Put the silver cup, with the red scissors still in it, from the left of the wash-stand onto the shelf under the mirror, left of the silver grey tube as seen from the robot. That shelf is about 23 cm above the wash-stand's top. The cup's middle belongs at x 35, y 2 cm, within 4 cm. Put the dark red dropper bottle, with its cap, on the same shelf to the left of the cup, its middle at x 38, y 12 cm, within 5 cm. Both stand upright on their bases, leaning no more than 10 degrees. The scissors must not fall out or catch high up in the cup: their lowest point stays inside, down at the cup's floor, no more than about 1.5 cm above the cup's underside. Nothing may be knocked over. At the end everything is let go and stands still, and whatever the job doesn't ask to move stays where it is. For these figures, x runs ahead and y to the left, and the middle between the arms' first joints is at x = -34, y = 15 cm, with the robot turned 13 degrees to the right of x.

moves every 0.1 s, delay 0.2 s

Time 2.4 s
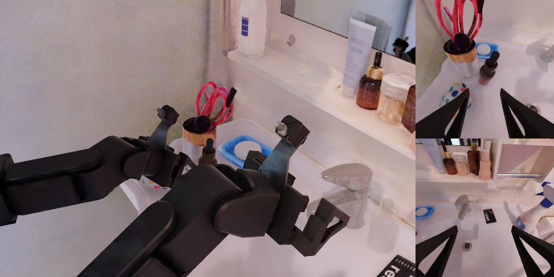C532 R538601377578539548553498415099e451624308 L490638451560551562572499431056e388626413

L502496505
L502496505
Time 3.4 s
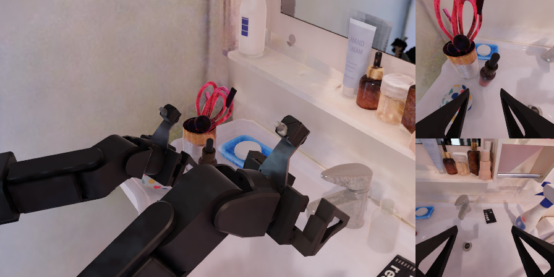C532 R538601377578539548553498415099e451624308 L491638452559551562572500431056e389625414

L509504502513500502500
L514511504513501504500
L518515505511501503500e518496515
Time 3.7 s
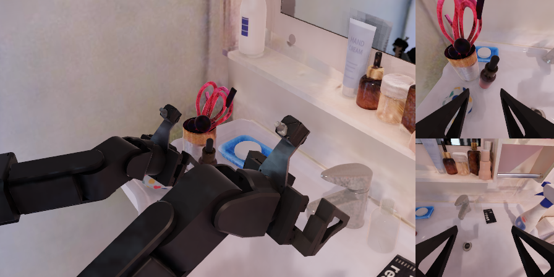C532 R538601377578539548553498415099e451624308 L492638453560547565572505431056e389625415

L516513508507500502500e517496517
L514511509503502502500
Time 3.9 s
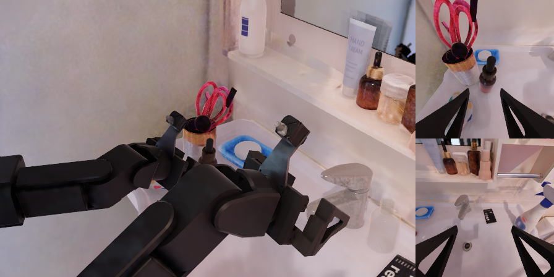C532 R538601377578539548553498415099e451624308 L494639455559541570572513432056e392625416

L507509511
L504508509
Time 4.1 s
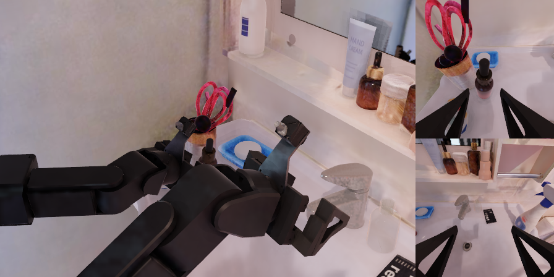C532 R538601377578539548553498415099e451624308 L498641456559538571571516431056e395624420

L503506509
L504504508e506497511
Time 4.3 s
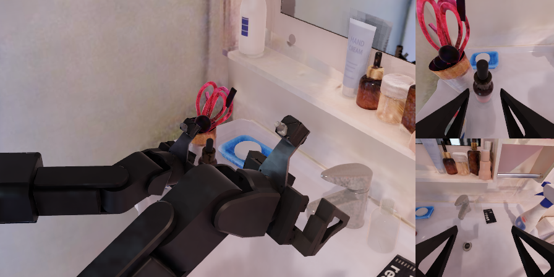C532 R538601377578539548553498415099e451624308 L499643457560538570570517431056e397624421

L504504508e507496512
L505502507
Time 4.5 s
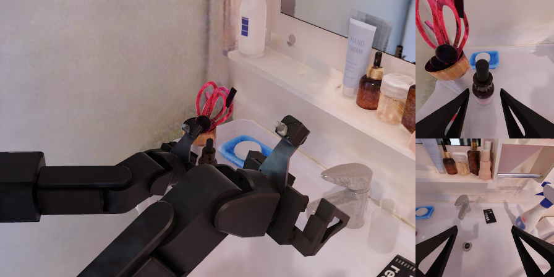C532 R538601377578539548553498415099e451624308 L500644459559539571571516431056e398623422

L504504505
L503504503
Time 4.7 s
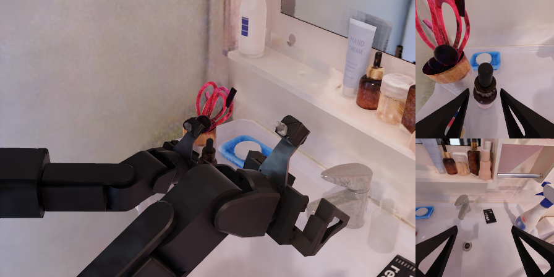C532 R538601377578539548553498415099e451624308 L501644461559538571571517432056e399623425

L501502502499499500495
L501500500499499500495
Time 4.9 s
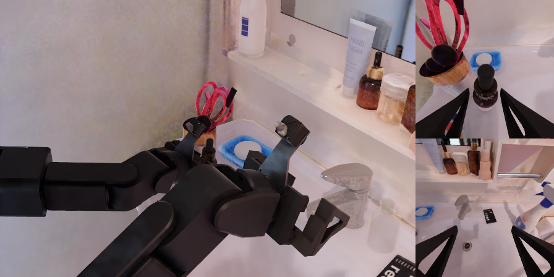C532 R538601377578539548553498415099e451624308 L502645461559538571571517432056e399622425

Le501499503
Le501499503
